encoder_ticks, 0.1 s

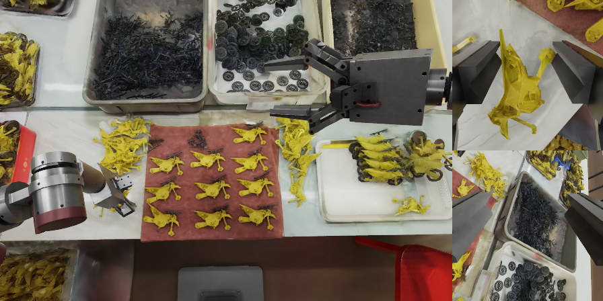R joints 15 40 6 -78 123 51 -80, 509 -109 429, 31 80 -52, 71 17 69, 60. L joints 23 75 -27 -81 -65 101 -12, 400 240 45, 0 0 -100, -88 -48 0, 44. Camera 282 -30 820, 31 -1 -95, -2 -100 0
2215,2508,2117,1156,3449,2631,1134,60,2314,2903,1746,1131,1308,3193,1912,44

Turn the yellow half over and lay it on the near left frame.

2192,2522,2138,1165,3449,2624,1128,60,2314,2903,1746,1131,1308,3193,1912,36
